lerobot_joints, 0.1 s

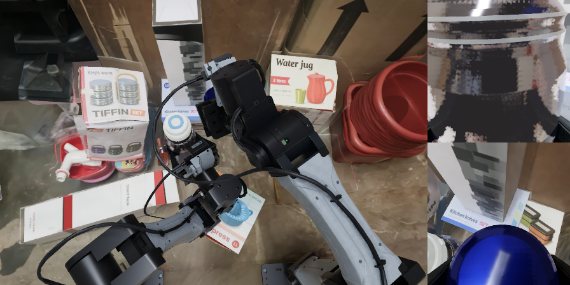R joints 32 90 105 -61 7 7, 357 -29 334, 65 26 -71, 38 -92 1, 68. L joints -54 102 41 53 -86 -7, 328 60 182, 85 53 -1, 53 -85 -2, 73. Camera 71 -3 870, 35 -2 -94, -5 -100 0
{"right_j1.pos": 32.1, "right_j2.pos": 90.1, "right_j3.pos": 105.3, "right_j4.pos": -61.0, "right_j5.pos": 7.2, "right_j6.pos": 6.9, "right_grip.pos": 69, "left_j1.pos": -54.2, "left_j2.pos": 101.9, "left_j3.pos": 40.6, "left_j4.pos": 53.0, "left_j5.pos": -86.0, "left_j6.pos": -7.2, "left_grip.pos": 74}

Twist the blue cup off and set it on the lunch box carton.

{"right_j1.pos": 31.6, "right_j2.pos": 89.6, "right_j3.pos": 99.7, "right_j4.pos": -53.4, "right_j5.pos": 15.2, "right_j6.pos": 13.8, "right_grip.pos": 55, "left_j1.pos": -54.2, "left_j2.pos": 101.9, "left_j3.pos": 40.6, "left_j4.pos": 53.1, "left_j5.pos": -86.0, "left_j6.pos": -7.2, "left_grip.pos": 61}
